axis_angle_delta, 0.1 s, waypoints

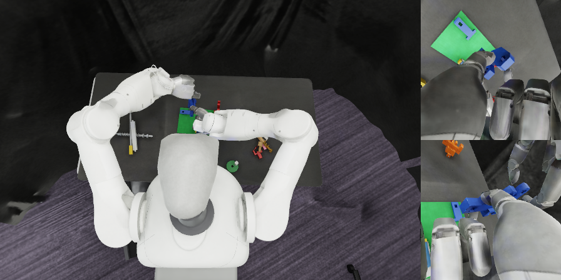R 470 20 166, 55 81 -21, 8 20 98, 16, tips -36 -86 193, -35 -110 193, -17 -77 100, 3 -78 93, 23 -84 83. L 534 22 211, 48 -17 -86, -6 -98 16, 29, tips -45 76 198, -43 114 198, -20 75 101, 1 77 96, 18 80 85. Camera -9 -42 1240, 30 -2 -95, -2 -100 1

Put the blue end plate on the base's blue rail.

right position: 0.0 -0.1 0.0; rotation: -0.73 -0.08 0.67 0.8; gripper: 0.0; thumb: 0.0 0.0 0.0; index: 0.0 0.0 0.0
left position: 0.0 0.0 -0.1; rotation: -0.49 0.87 -0.11 0.7; gripper: 0.0; thumb: 0.4 0.9 -0.4; index: 0.4 -1.1 -0.5; little: 0.0 0.0 0.0
